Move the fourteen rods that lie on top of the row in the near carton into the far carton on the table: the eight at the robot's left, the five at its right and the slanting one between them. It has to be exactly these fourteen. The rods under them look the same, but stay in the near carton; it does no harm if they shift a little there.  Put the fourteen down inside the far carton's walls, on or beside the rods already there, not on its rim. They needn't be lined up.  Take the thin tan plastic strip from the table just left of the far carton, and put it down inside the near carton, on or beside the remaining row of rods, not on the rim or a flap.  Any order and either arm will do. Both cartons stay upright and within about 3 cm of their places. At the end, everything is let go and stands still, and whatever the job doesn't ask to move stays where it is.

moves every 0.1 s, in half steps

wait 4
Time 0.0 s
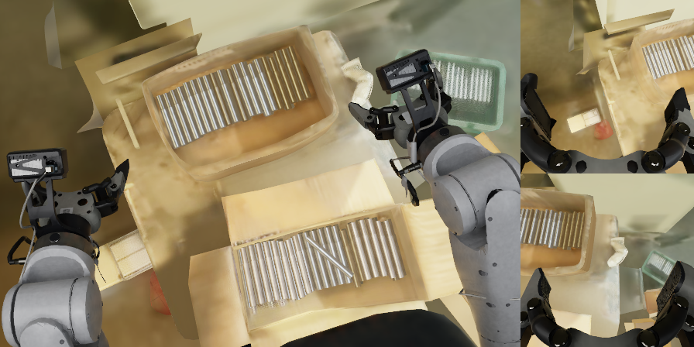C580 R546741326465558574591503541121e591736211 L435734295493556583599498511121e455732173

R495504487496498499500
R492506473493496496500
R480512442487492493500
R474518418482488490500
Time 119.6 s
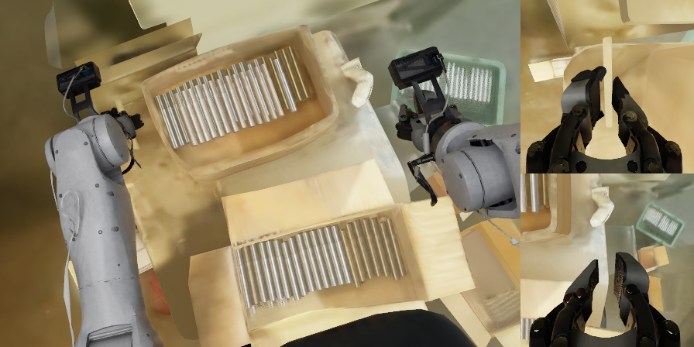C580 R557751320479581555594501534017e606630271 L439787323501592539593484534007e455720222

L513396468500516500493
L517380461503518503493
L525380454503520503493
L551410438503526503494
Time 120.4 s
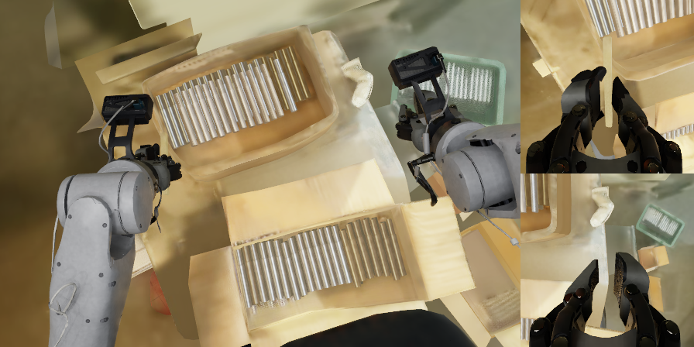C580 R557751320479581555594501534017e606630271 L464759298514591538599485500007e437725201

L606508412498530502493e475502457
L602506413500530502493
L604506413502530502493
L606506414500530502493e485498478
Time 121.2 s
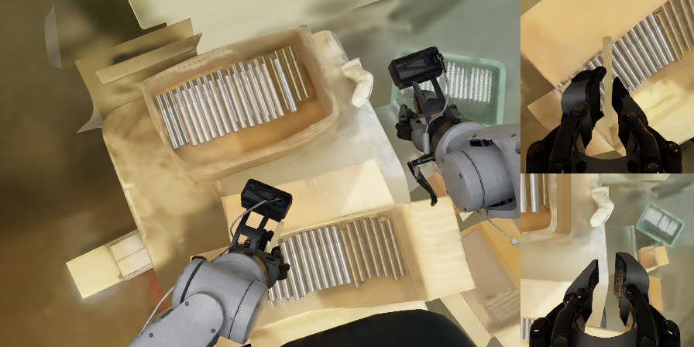C580 R557751320479581555594501534017e606630271 L507763264526592530591487461007e435726192

L571580451500520498493e504502493
L537598472498512502493e495498497
L513594489497506503493
L504566499
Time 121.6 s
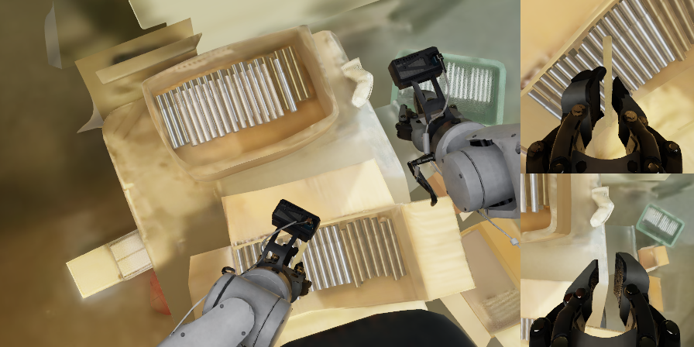C580 R557751320479581555594501534017e606630271 L514780260529592528588486455007e436727190

L505544495
L502520498
L500508498
hold
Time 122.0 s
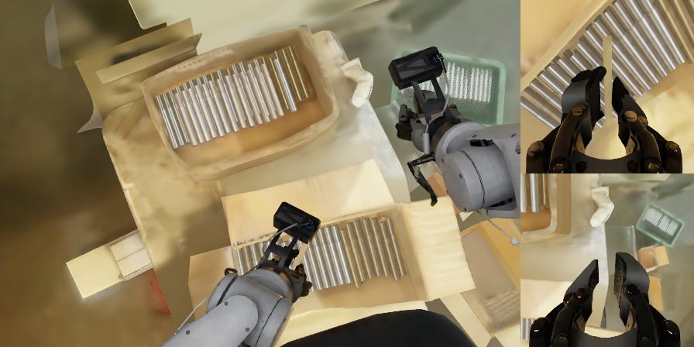C580 R557751320479581555594501534017e606630271 L515784259529592528588486455007e437728189

hold
L500500500500502500514
L500500500500502500513
L498500500500500500510
hold
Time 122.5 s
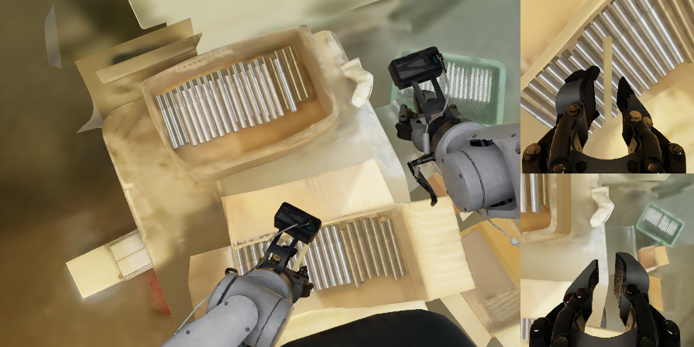C580 R557751320479581555594501534017e606630271 L515784259529592527588486454018e437728189

hold
hold
hold
L496482501
L494464501
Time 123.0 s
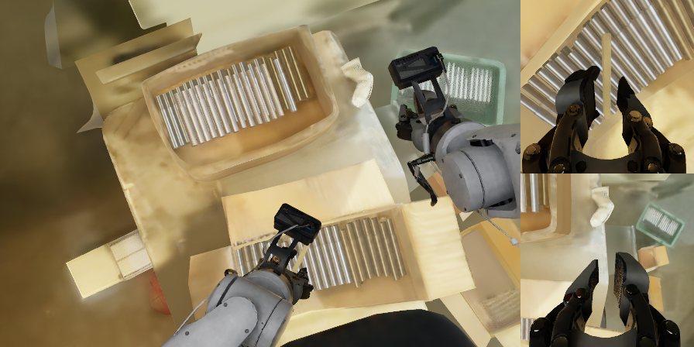C580 R557751320479581555594501534017e606630271 L515782258529592527588486454018e436727190

L488426506
L482398506
L449398515504496499500e445470524
L416414516507492497500e420458508
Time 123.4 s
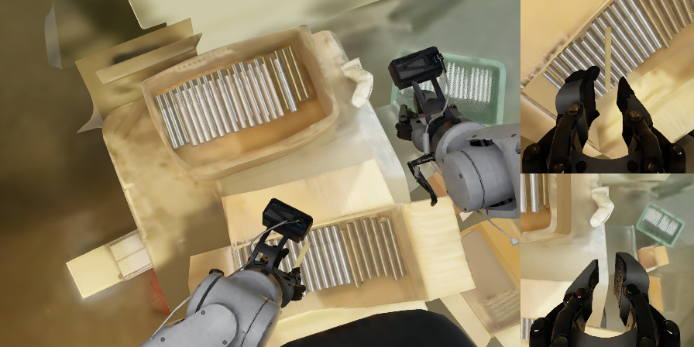C580 R557751320479581555594501534017e606630271 L508765258530592527588484456018e430724192

L384448521508490500500
L377470519508488500500
L369484515506486501500
L370484513506486499500e421430443
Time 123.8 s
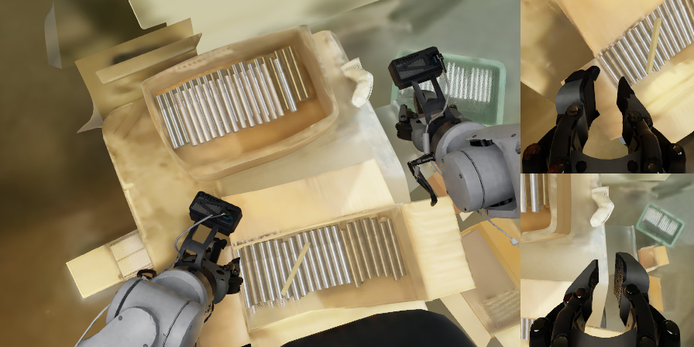C580 R557751320479581555594501534017e606630271 L484758262529590534591485462018e414713183

L374484514506486499500e429424445
L376484513506486501500
L410488508504490501500
L437494504502492502500
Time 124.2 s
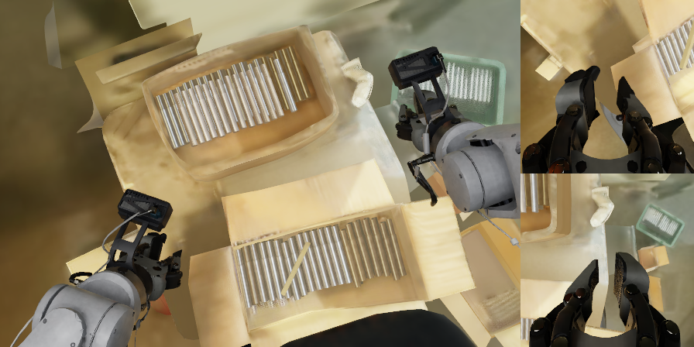C580 R557751320479581555594501534017e606630271 L464755264526588539594485469018e403701174

L471498502
L487500501
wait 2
L497500503
L497500503
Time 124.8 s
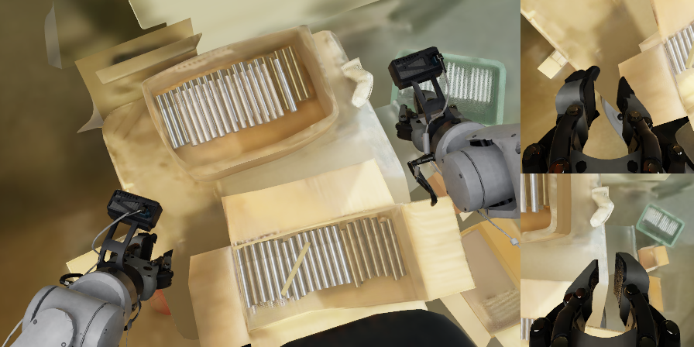C580 R557751320479581555594501534017e606630271 L462756264525588539595486471018e403699173

hold
hold
hold
hold
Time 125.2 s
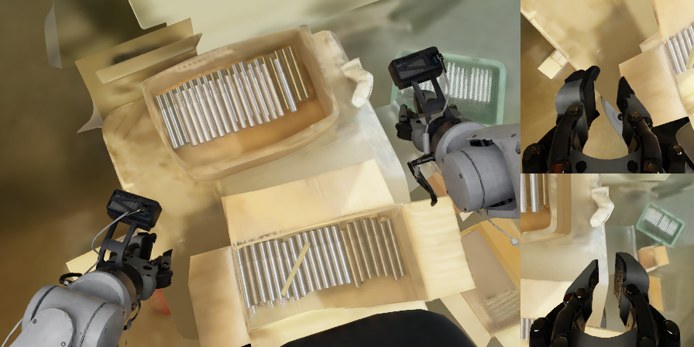C580 R557751320479581555594501534017e606630271 L462756264525588539595486471018e403699173

hold
hold
hold
hold
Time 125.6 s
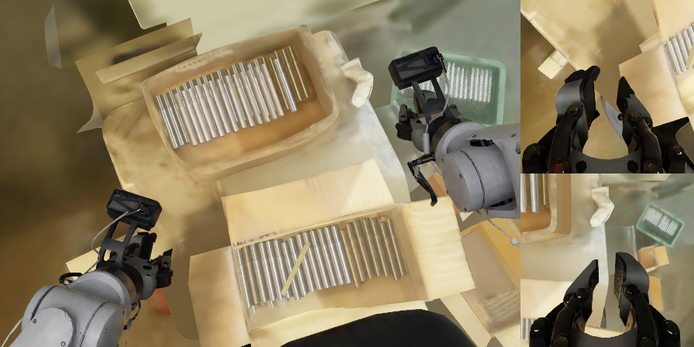C580 R557751320479581555594501534017e606630271 L462755264525588539595486471018e403699173

hold
hold
hold
hold
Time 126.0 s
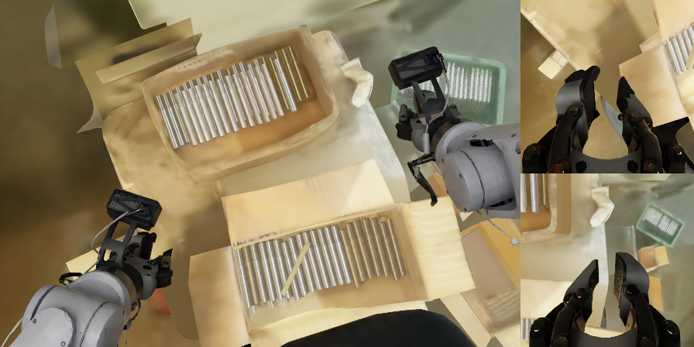C580 R557751320479581555594501534017e606630271 L462755264525588539595486471018e403699173

done
